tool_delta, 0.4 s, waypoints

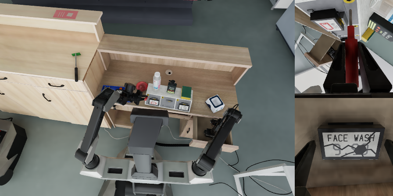R 494 1220 393, 5 98 21, 97 0 -24, 91. L -17 989 598, 77 55 32, 31 -76 57, 16. Camera 1104, -1 86 51, 100 1 0

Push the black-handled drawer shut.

R488512432500499500459 L499500500501501501484
